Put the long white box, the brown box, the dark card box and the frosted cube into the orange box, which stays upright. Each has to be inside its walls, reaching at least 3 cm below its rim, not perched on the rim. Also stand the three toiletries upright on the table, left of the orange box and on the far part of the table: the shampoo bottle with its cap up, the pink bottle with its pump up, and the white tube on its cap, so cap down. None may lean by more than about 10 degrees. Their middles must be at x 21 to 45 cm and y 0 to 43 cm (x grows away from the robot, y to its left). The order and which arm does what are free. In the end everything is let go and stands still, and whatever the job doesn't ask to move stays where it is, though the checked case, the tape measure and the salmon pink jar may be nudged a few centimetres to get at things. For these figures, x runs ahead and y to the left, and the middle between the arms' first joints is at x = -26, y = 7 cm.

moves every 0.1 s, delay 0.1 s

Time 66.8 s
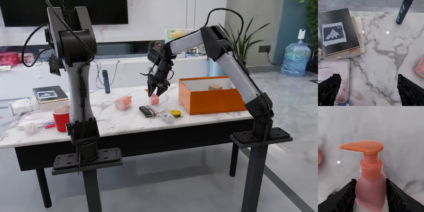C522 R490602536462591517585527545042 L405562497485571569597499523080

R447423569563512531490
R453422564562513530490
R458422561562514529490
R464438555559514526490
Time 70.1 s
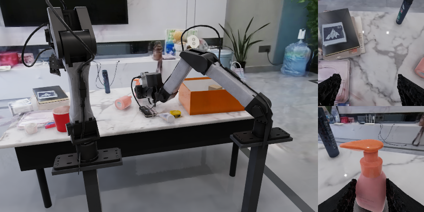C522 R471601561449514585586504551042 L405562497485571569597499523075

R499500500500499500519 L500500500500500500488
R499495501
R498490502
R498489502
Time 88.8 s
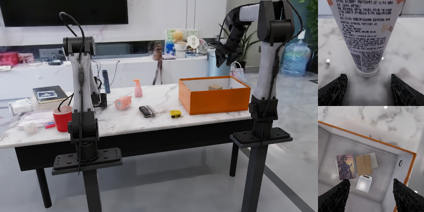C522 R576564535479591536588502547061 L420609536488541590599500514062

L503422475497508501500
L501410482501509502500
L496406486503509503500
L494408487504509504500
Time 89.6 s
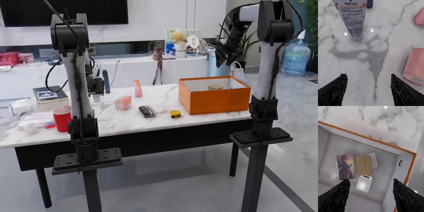C522 R576564535479591536588502547061 L427591513506570571600493499062

L487435523521501507500
L485431528524500508500
L484428532527500508500
L483427533528500508500
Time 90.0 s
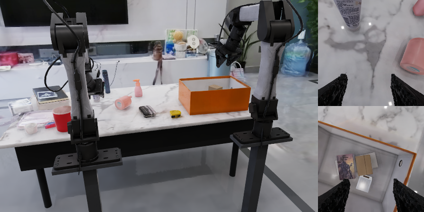C522 R576564535479591536588502547061 L427592509508574566600491498062

L485430532527500508500
L489441528523500507500
L493458522518500506500
L495475516513500504500
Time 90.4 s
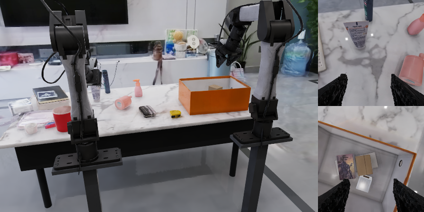C522 R576564535479591536588502547061 L425580514505565576600496497062

L496486512509499503500
L497489510507499502500
L498492507505499501500
L498496504503499501500
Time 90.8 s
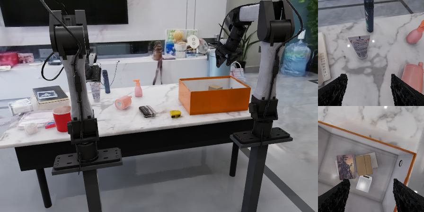C522 R576564535479591536588502547061 L424575517504559581600498496062

L499499502
hold
L500503499
L500504499
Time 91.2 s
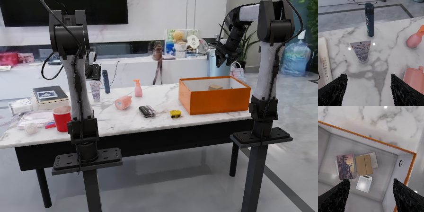C522 R576564535479591536588502547061 L423574518503556582600499496062

L500504498
L500504498
L500504498
L500504498
L500504498
L501504498
L501504498
L501504498
L500504498
L500503498
L500502499
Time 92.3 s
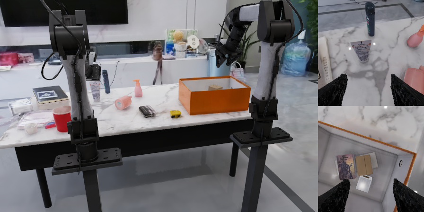C522 R576564535479591536588502547061 L423574518503557582600500497062

hold
hold
hold
hold
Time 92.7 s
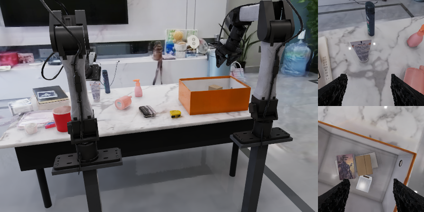C522 R576564535479591536588502547061 L423574518503557582600500497062

hold
hold
hold
hold
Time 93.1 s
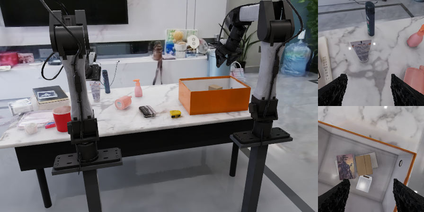C522 R576564535479591536588502547061 L423574518503557582600500497062

done
